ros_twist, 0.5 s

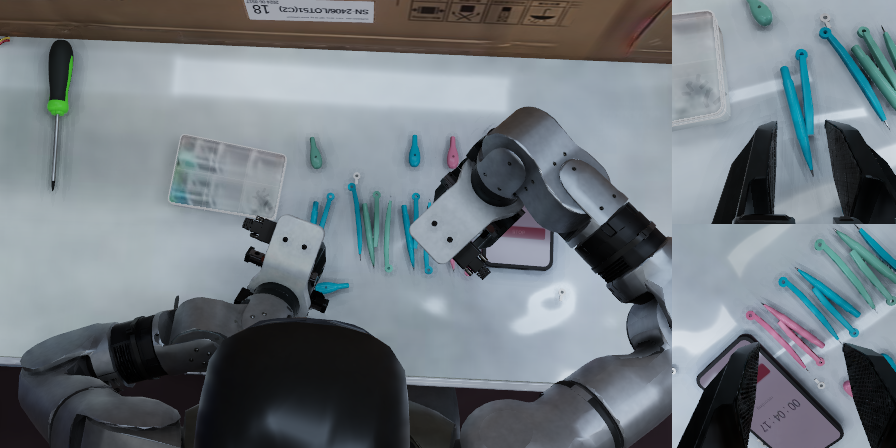R 226 -132 96, -20 18 -96, 71 71 -1, 46. L 213 27 32, 66 -22 -71, -32 -95 0, 26. Camera 74 -10 900, 18 1 -98, 4 -100 0

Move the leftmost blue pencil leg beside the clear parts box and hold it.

right_twist: {linear: {x: 0.000, y: 0.000, z: 0.000}, angular: {x: 0.00, y: 0.00, z: 0.00}}
right_gripper: {position: 0.045}
left_twist: {linear: {x: 0.002, y: -0.004, z: -0.010}, angular: {x: 0.00, y: 0.00, z: -0.01}}
left_gripper: {position: 0.025}
